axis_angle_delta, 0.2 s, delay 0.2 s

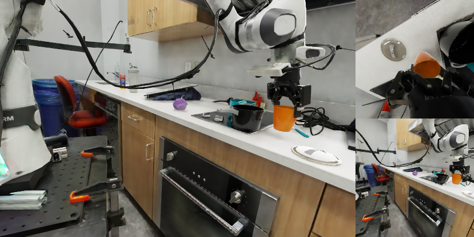R 766 -81 84, 25 -4 -97, 11 99 -1, 78. Camera 209 -476 201, 37 89 -26, 93 -36 6

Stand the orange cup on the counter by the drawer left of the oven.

position: -0.8 8.0 9.4; rotation: 0.11 0.01 0.99 4.4; gripper: 3.8
